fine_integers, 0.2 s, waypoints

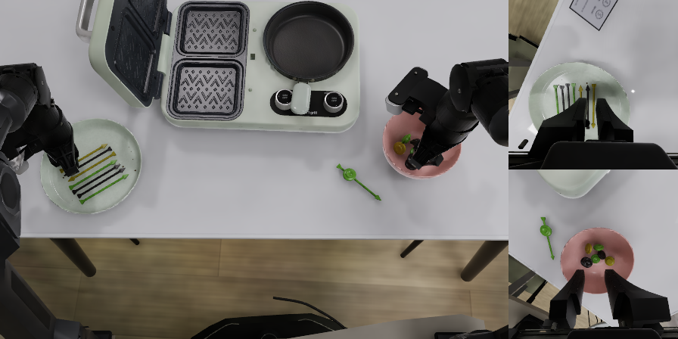R 323 -259 74, 6 2 -100, 75 -66 3, 31. L 326 355 36, -12 6 -99, 86 50 -8, 11. Camera 2 -4 857, 34 4 -94, 0 -100 -4
32263,-25868,7405,28551,12858,892,3134,32648,35469,3646,-15082,-25967,121,1132

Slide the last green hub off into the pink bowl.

31054,-22267,8938,28426,12648,485,3245,32088,34450,5680,-18009,-24633,723,1022
